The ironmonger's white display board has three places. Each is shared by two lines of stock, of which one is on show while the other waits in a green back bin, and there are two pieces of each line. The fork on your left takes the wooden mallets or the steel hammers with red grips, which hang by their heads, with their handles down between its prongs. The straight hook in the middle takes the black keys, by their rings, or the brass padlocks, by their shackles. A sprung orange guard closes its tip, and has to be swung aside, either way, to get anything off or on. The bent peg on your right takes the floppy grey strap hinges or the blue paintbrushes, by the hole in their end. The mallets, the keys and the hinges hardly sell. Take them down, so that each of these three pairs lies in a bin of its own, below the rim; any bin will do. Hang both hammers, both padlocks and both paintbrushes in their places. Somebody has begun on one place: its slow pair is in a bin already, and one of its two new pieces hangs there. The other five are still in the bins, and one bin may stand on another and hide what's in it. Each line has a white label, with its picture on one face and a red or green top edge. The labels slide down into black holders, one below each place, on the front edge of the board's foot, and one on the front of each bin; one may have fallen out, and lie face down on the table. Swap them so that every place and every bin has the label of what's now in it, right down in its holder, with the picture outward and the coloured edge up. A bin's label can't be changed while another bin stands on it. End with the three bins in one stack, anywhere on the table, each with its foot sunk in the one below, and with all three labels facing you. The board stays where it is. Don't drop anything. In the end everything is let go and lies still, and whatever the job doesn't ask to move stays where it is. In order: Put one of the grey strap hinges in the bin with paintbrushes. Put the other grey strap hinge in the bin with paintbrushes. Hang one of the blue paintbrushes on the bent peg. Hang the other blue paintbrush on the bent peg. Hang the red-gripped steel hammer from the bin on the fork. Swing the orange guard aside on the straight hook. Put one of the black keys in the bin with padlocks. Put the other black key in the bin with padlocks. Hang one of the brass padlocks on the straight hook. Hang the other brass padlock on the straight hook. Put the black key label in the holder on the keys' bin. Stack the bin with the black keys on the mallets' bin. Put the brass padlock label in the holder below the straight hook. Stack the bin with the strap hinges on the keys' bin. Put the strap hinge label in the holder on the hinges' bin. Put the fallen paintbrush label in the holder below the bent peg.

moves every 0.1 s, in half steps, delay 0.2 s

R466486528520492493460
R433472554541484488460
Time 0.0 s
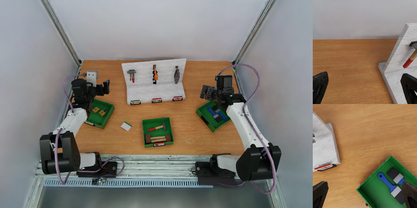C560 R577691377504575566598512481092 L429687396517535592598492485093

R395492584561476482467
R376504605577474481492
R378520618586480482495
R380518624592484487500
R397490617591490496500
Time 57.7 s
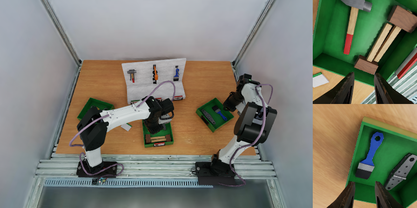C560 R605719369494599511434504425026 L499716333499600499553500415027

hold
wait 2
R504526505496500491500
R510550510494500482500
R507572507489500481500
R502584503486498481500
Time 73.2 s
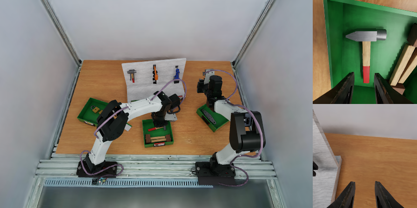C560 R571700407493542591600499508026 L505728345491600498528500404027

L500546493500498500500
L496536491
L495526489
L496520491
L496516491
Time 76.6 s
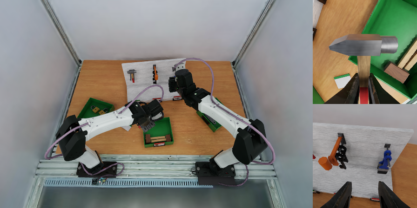C560 R524676392479549585597501523034 L490711344508593535560524423012

R453528497480506493500 L473424582580444447490
R464522499484506495500 L469424587580442447490
R474520499486506495500 L465426595580442447490
R478520496489506495500 L464424600582442443490
R488520494491504494500 L460426611584442442490
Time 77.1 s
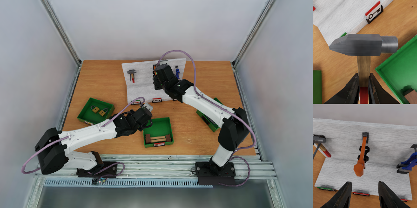C560 R508677393480558579597501524034 L482705352512571569583531454012

R497520492494504495500 L453426623585442440490
R504518492495504496500 L451434644585442440490
R504514492495504496500 L454450657583446444490
R502514493495504496500 L461462654572456453490
R502514493495504496500 L467468648564466459490
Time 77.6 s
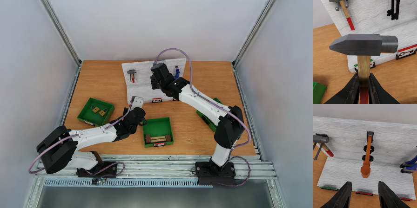C560 R506678393481560578597501523034 L475704369501540591597521490012

R502512496 L471460627554474466490
R500510497 L482442605548484470490
R502506499 L503410579544494473490
L509404563540498476490
L503426542530500483490
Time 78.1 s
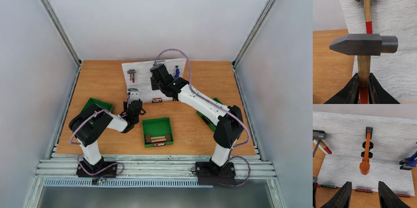C560 R506679393483562577598500522034 L469712391487524596599511511012

L498446528522500489490
L499454518519498491490
L497456517517498493490
L497456517517498493490
L497456517517498493490
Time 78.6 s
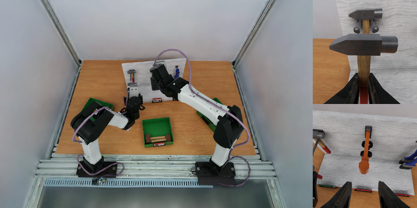C560 R506680392483562577598500521034 L470707395488518598599505511012

L498458514516498491490
L500466510512498493490
L501478504508500494490
L500488500
L500496500
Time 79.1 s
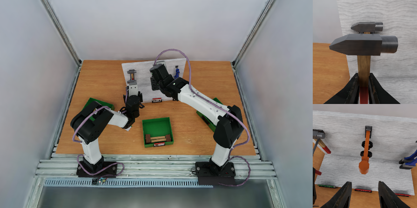C560 R506680392483562577598500521034 L470703397488512598599502512012

hold
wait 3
L498502504
L500502510
L501502514498498501490
L503504518
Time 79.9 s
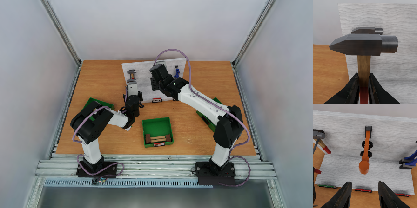C560 R506680392483562577598500521034 L469702398488511599599500512012

L503510518
L502518516494500505490
L501518512494500505490
L503514508494500505490
L504514502494502505490
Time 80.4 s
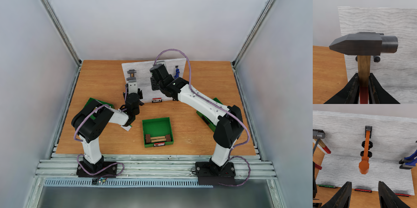C560 R506680392483562577598500521034 L469700401487509599599499513012

L503518500494502505490
L503518500494502505490
L503518500494500505490
L500516500495500506490
L500512500
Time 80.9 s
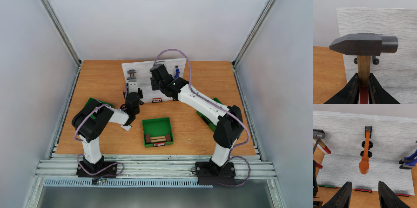C560 R506680392483562577598500521034 L469700401487510599599499513012

L500504500
hold
hold
hold
hold
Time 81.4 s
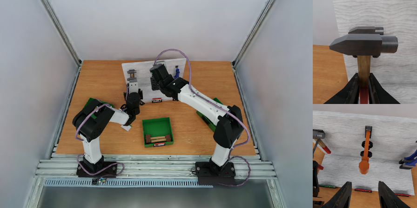C560 R506680392483562577598500521034 L469703401487512598599502513012

L500494510
L500492517
L498494528
L496500532
L496508528
L498514521
L497514517
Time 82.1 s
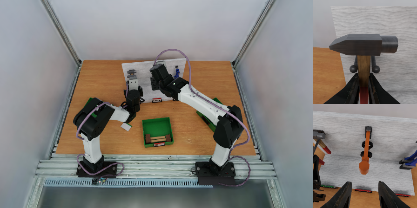C560 R506679393483562577598500521034 L469701406486510598599501514012

L499514516
L499512516
L499512513
L500514510
L499508506
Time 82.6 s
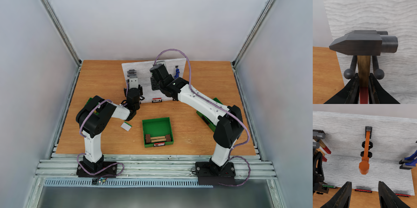C560 R506679393483562577598500521034 L469704409486512598599503513012

L501502504
hold
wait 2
R495508516503500500500 L500502500502500499515
R492514533504498502500 L500502500502500499515
R489526545 L500502500502500499514
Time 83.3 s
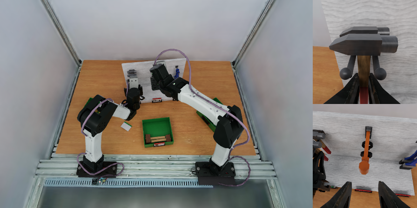C560 R506679393483562577598500521034 L469705410486512598599502513012

R489540553
R494548549 L501502484500500500500
R497544544498500497500 L504504468
R500528530 L506506454
R501518519 L506508441496500501500
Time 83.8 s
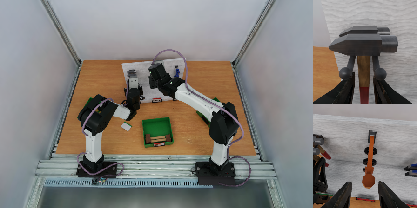C560 R504684398482560578598501522034 L469705410487511599599501513025

R504512512 L507500438
R506512508 L505486442
R506512508 L498480450502496496500
R507514507 L497486455502496496500
R507514507 L496488464502496496500
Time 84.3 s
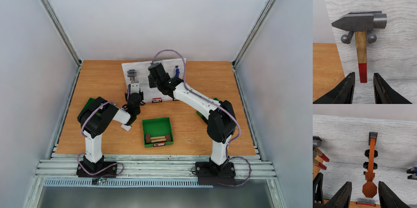C560 R503685401482560578598501522034 L470708403488513598599504511025

R507514507 L494490472502496496500
R507514507 L495488479504496495500
R505514504 L496488481504496495500
R501514502 L496488481502498496500
R499512498 L496492481
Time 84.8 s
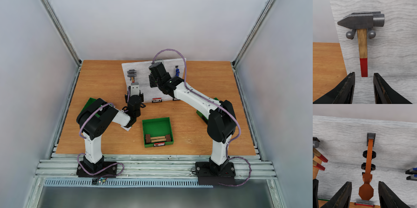C560 R504685401482560578598501522034 L470707400487513598599505512025

R499510498 L498492484
R500506497 L499492491
R502504499 L499498496
R502504499 L499504498
R502504499 L499506498
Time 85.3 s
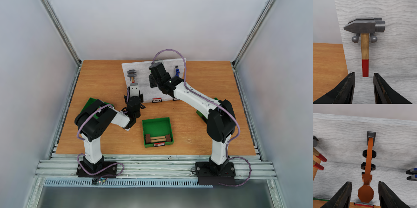C560 R504686402482560578598500522034 L470705398487512598599502513025

R502504499 L500506500
R502504499 L500506500
R502504499 L500506500
R502504499 L500504500
R502504499 L500504500
R502504499
R502504499
hold
R500502500499500498483
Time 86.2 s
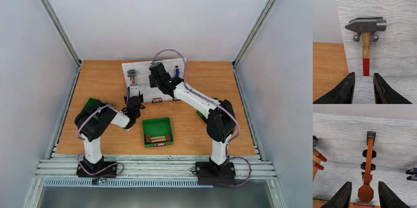C560 R504686402482560578598500522035 L470706398487512598599502513025

R500500500499500498483
R500500500499500498489
hold
hold
hold
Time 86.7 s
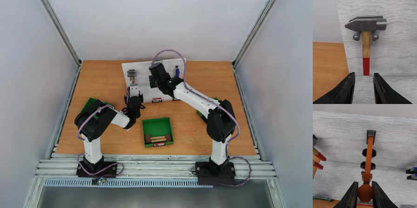C560 R504687402482561577598500522018 L470706398486512598599503513025

R513496501496486498500
R525496504495472496500
R537494507492460496500
R542492504495452496500
R537480500499446498500
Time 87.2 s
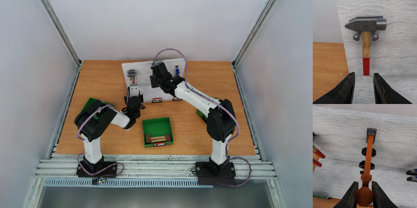C560 R506689403479563574596499528018 L470706398486512598599503513025

R532472496503444500500
R528468502507442502500
R529468506510442503500
R529468509512446506500
R524470510514452505500
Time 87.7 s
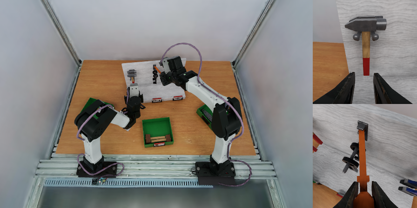C560 R514691407460567562584501554018 L470706398486512598599503513025

R517470510514460505500
R512474513512466506500
R513474518513472508500
R515474524513476508500
R513474521512484506500
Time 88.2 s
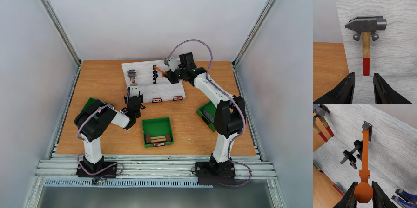C560 R517690408442563551567502574018 L470706398486512598599503513025

R514474522512484506500
R513474525513484508500
R515474524512488506500
R514476522512494506500
R510474517511498505500
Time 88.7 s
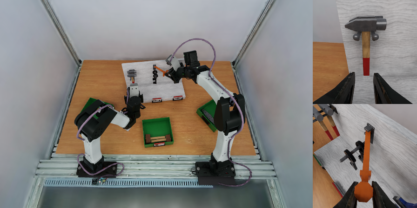C560 R518689409434560545557503582018 L470706398486512598599503513025

R510476517510500503500
R511476519510502503500
R511476519508502501500
R511476519508504501500
R509476516508504501500
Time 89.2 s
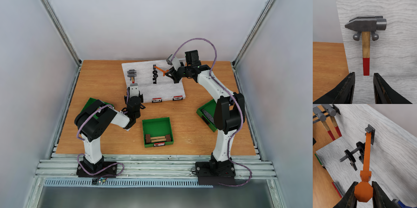C560 R519689410432559543555502584018 L470706398486512598599503513025

R505478511508502501500
R501482509507502502500
R501482509507502502500
R500482507506502501500
R499484506506502501500
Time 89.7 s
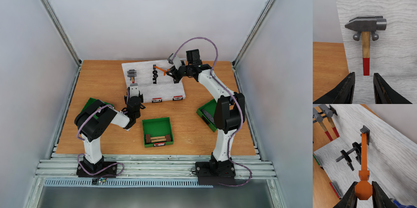C560 R520689411432558544555502583018 L470706398486512598599503513025

R499486506
R500492503
R498492501
R498494501
R500494500
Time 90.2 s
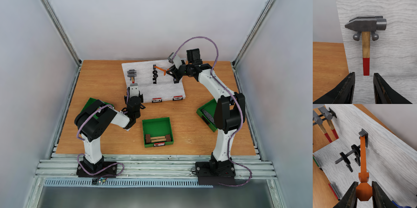C560 R520687412432557545555501583018 L470706398486512598599503513025

R500496500
R499496498
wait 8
L537500483499500498500
L576500465
L621500469498500497500
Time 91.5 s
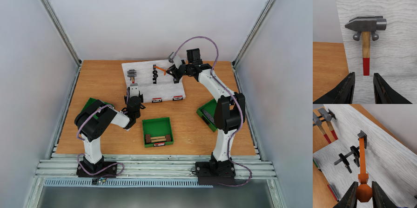C560 R520687412432557546556500583018 L470706398487512598599503513025

L645494491496500495500
L623496527496494495500
L595516542493490500500
R500504497 L558530542492490506500
R500504497 L545532539490492507500
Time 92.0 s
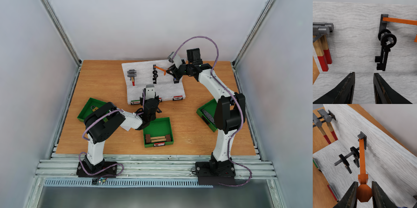C560 R520686412432557547556499583018 L495701394493511599600498508025

R500504497 L535526531492496506500
R500504497 L533518528495496504500
R500504497 L522518521495498504500
R500504497 L514520512496498505500
R500504497 L507520507496498505500
